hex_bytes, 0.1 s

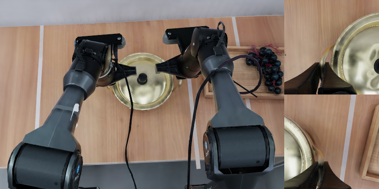R 103 813 355, -15 98 11, 98 14 15, 9. L -95 807 336, 2 99 17, 100 -4 8, 10. Camera 904, 0 94 34, 100 0 0

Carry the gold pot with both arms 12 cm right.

7FD7F97FE800800800F057F87FF7FA80A7F780BEC9
